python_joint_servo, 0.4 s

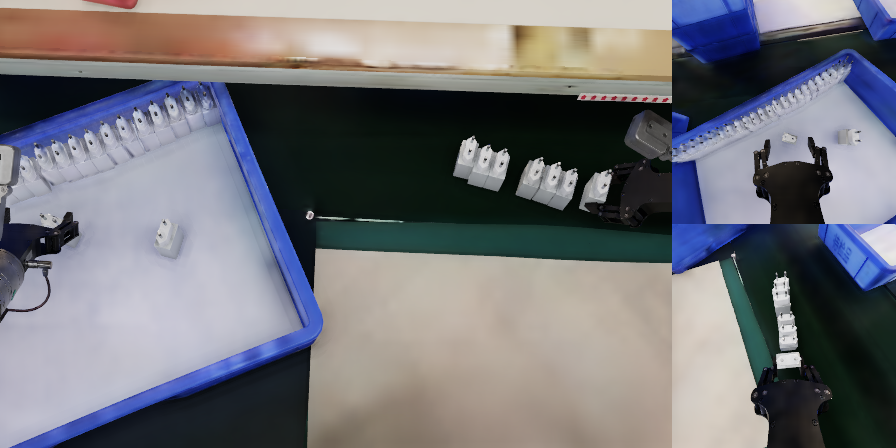R joints 60 51 -78 -45 39 -4 65, 523 -328 59, 24 62 -75, 93 -36 0, 37. L joints 17 61 -7 -116 -73 48 26, 435 401 129, 67 6 -74, -1 -100 -9, 70. Camera 120 17 1102, 32 1 -95, 3 -100 0
right.servo_j([1.039, 0.888, -1.355, -0.791, 0.680, -0.067, 1.130])
right.gripper.move(0.037)
left.servo_j([0.304, 1.061, -0.116, -2.017, -1.282, 0.829, 0.451])
left.gripper.move(0.070)

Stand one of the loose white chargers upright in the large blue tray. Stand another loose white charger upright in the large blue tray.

right.servo_j([1.038, 0.998, -1.345, -0.973, 0.694, 0.002, 1.100])
right.gripper.move(0.010)
left.gripper.move(0.071)
